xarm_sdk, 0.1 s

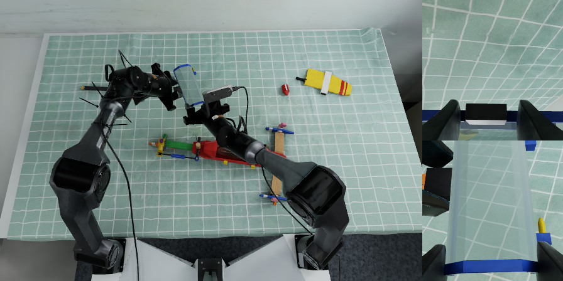R 431 36 137, 74 43 -52, 40 -90 -19, 58. L 473 99 157, 38 -44 -81, 91 34 23, 37. Camera 6 0 928, 36 -1 -93, -2 -100 0
right.set_servo_cartesian([431.0, 35.7, 136.8, -160.3, -56.6, 7.1])
right.set_gripper_position(478)
left.set_servo_cartesian([473.1, 98.9, 156.7, 164.1, 32.3, 102.1])
left.set_gripper_position(308)

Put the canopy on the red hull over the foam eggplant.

right.set_gripper_position(372)
left.set_servo_cartesian([473.2, 98.8, 156.6, 164.1, 32.3, 102.1])
left.set_gripper_position(309)
